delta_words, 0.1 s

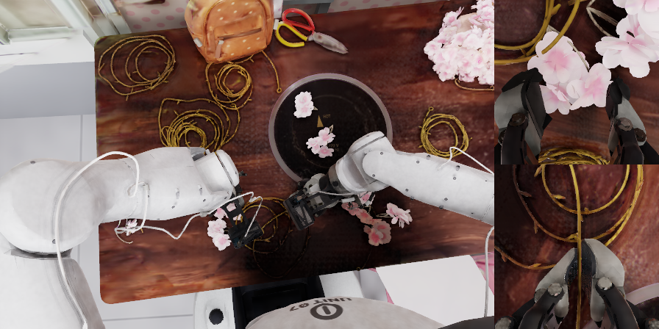R 114 901 60, -58 75 -32, -48 1 88, 3. L -55 913 67, 6 99 -12, -87 -1 -49, 55. Camera 930, 0 98 18, 100 0 0

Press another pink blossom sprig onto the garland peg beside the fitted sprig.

R tipaway 0 close 3 L right 7 up 1 near 3 tipright 1 close 41
